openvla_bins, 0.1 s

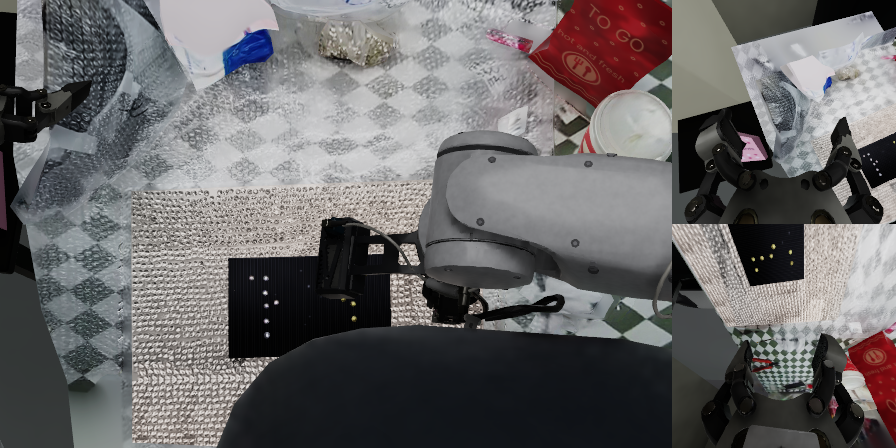R 106 47 883, 0 23 97, 10 -97 23, 87. L -288 -151 838, 28 -64 72, 94 35 -5, 121. Camera 1024, 0 -20 -98

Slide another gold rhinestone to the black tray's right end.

138 129 121 129 127 129 254 128 128 128 128 128 128 255
